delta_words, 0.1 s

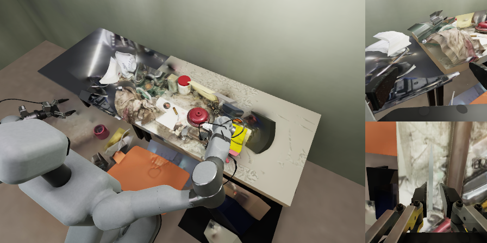R 149 1053 431, -10 99 6, 44 -1 90, 22. L -677 909 653, 75 27 61, 62 4 -78, 100. Camera 1099, 0 86 51, 100 0 0

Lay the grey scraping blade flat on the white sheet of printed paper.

R right 7 down 24 near 7 tipaway 0 close 1
